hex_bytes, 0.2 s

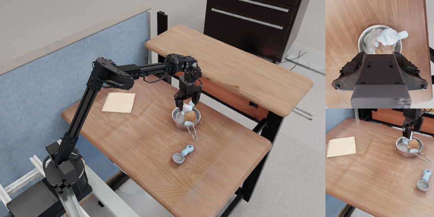R 79 646 695, 0 100 -1, 87 1 49, 51. Camera 729, 0 69 72, 100 0 0

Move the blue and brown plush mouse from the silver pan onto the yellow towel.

7F97FC83A8008008001A0
